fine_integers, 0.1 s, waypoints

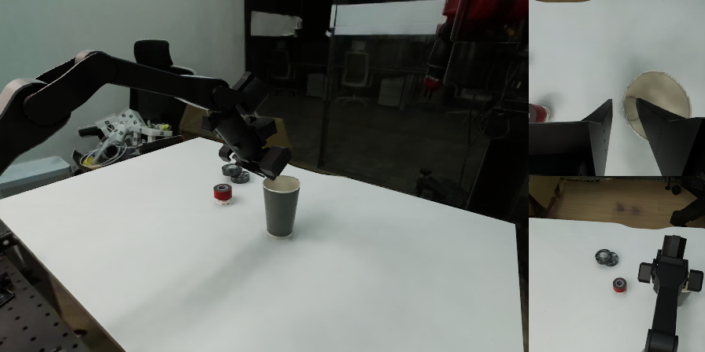R 594 -127 143, 54 -20 -82, -20 -97 10, 28. Camera 78 -471 432, 75 51 -43, 57 -82 1
59424,-12702,14290,28432,-2501,8669,2761

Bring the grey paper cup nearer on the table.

59862,-13000,13548,28537,-2549,8535,2721
